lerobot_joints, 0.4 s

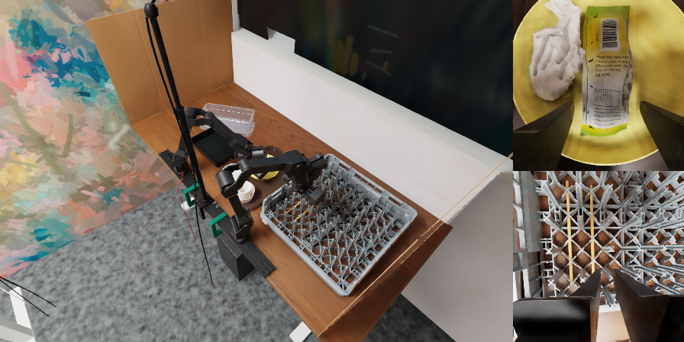R joints -21 79 68 -62 0 -21, 273 -353 179, 28 -10 -95, -2 -99 10, 13. L joints -49 110 64 -27 -17 -45, 296 -8 26, 41 0 -91, -2 -100 0, 68. Camera -325 -743 1100, 43 51 -75, 76 -65 0
{"right_j1.pos": -20.8, "right_j2.pos": 79.0, "right_j3.pos": 67.9, "right_j4.pos": -61.6, "right_j5.pos": 0.0, "right_j6.pos": -20.5, "right_grip.pos": 15, "left_j1.pos": -48.6, "left_j2.pos": 110.0, "left_j3.pos": 63.6, "left_j4.pos": -26.8, "left_j5.pos": -17.4, "left_j6.pos": -44.7, "left_grip.pos": 79}

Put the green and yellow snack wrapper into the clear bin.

{"right_j1.pos": -20.8, "right_j2.pos": 79.0, "right_j3.pos": 67.9, "right_j4.pos": -61.6, "right_j5.pos": 0.0, "right_j6.pos": -20.5, "right_grip.pos": 15, "left_j1.pos": -48.5, "left_j2.pos": 110.4, "left_j3.pos": 63.5, "left_j4.pos": -26.3, "left_j5.pos": -17.3, "left_j6.pos": -44.5, "left_grip.pos": 77}
